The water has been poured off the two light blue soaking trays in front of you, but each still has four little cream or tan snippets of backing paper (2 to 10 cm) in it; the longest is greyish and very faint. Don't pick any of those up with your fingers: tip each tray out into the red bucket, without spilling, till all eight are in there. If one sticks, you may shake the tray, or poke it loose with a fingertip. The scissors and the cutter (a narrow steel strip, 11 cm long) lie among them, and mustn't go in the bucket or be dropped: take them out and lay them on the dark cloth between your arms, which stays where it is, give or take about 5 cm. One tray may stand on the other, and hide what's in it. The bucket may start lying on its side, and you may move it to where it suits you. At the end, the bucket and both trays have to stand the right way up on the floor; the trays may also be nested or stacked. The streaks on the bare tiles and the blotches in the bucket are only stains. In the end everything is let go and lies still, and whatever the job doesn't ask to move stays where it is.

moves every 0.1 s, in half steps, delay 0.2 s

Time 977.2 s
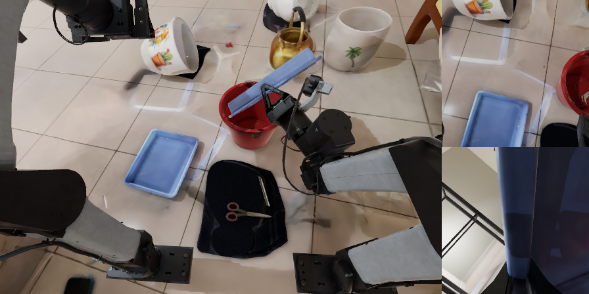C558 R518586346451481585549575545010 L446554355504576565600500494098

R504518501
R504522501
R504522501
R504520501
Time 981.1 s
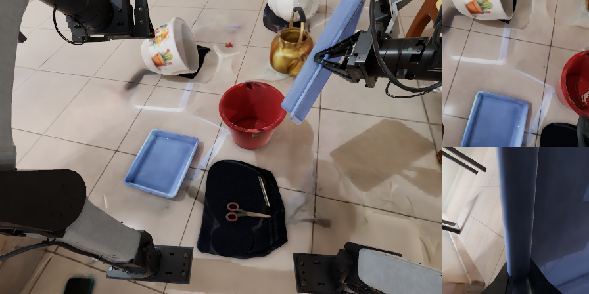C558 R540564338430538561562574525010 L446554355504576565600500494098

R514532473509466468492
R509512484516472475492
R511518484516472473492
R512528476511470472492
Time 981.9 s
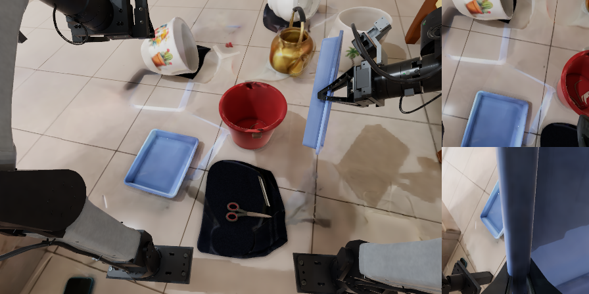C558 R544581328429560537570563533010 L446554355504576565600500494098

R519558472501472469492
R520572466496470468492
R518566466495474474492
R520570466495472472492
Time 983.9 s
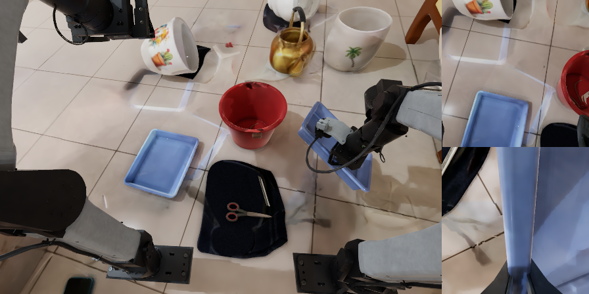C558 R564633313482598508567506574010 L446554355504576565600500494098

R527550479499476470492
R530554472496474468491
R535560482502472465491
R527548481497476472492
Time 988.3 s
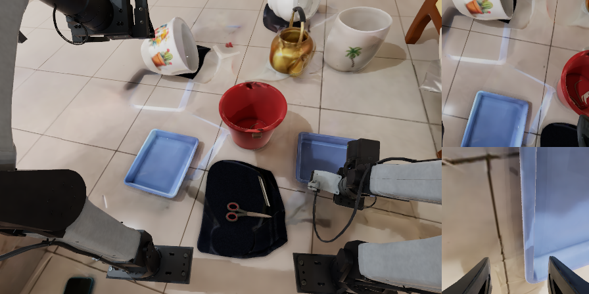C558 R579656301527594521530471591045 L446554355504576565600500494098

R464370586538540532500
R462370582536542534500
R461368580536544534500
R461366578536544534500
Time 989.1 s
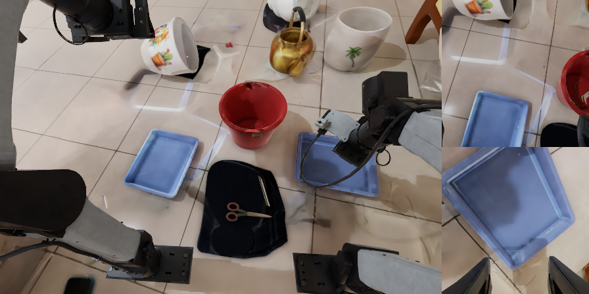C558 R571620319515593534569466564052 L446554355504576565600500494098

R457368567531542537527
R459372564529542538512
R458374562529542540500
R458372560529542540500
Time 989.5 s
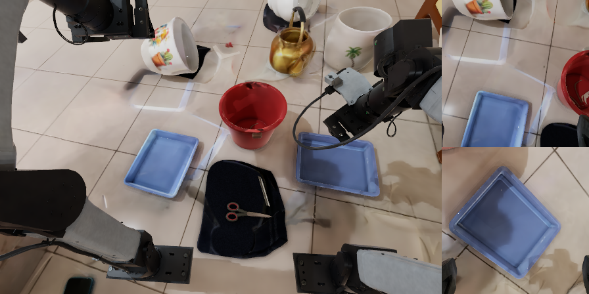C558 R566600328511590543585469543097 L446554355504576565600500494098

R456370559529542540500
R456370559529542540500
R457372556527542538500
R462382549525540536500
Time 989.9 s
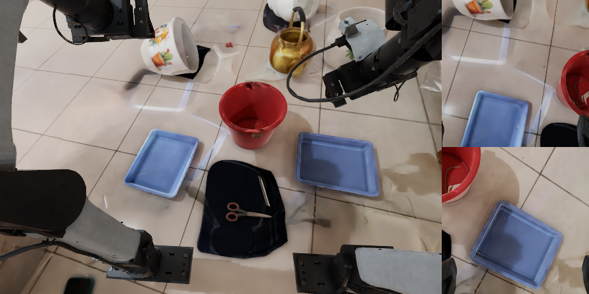C558 R562581337507586551595479521097 L446554355504576565600500494098

R467392544524536532500
R473416533521528527500
R480434524518522521500
R486458513511516514500
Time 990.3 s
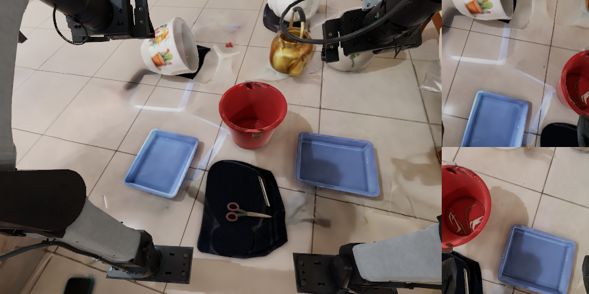C558 R557565345504581558600493503097 L446554355504576565600500494098

R491470508510510508500
R493476505509506505500
R492476503509502503500
R492478503509502503500
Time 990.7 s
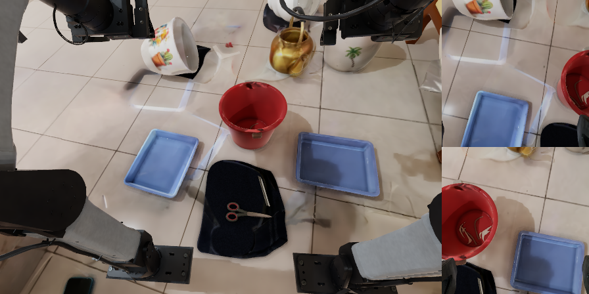C558 R556561347504580560600499495097 L446554355504576565600500494098

R492476503509500503500
R494478503507500503500
R496482503506500501500
R496492503
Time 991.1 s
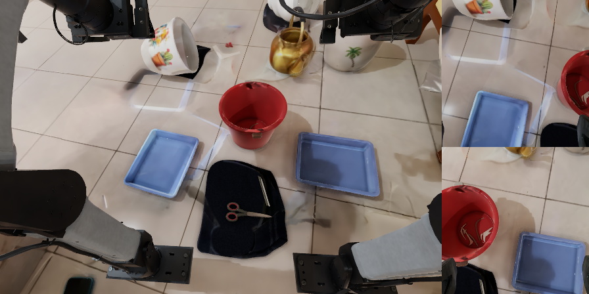C558 R555560347504579561600499494097 L446554355504576565600500494098

hold
hold
hold
hold
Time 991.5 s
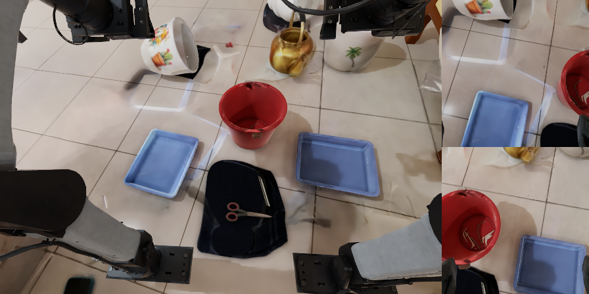C558 R555558347504578563600500494097 L446554355504576565600500494098

hold
hold
hold
hold
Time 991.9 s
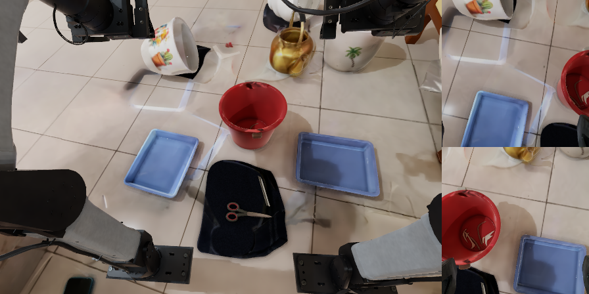C558 R555558347504578563600500494097 L446554355504576565600500494098

hold
hold
hold
hold
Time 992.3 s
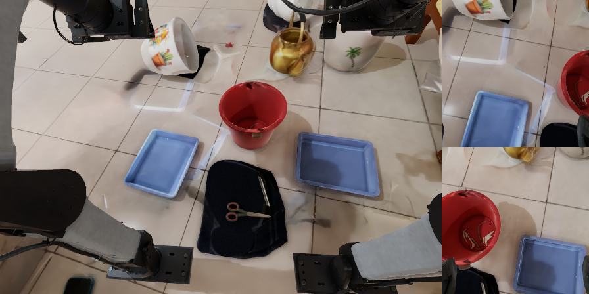C558 R555558347504578563600500494097 L446554355504576565600500494098

hold
hold
hold
hold
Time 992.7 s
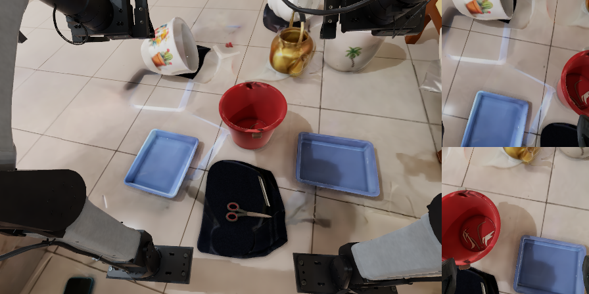C558 R555558347504578563600500494097 L446554355504576565600500494098

done
